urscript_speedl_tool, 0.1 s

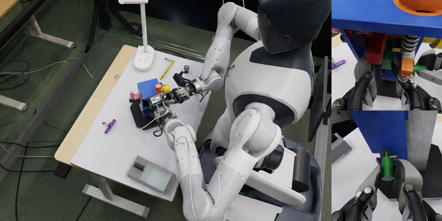R 2 1125 773, -90 18 -39, -35 22 91, 18. L -53 1059 724, -47 23 85, 88 0 48, 14. Camera 1244, 0 84 54, 100 0 0

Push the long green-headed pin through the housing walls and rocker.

speedl(in_tool([-0.002, -0.001, -0.015, 0.00, 0.00, 0.00]), a=5) # right
rq_move(245) # right
speedl(in_tool([0.000, 0.000, 0.000, 0.00, 0.00, 0.00]), a=5) # left
rq_move(255) # left
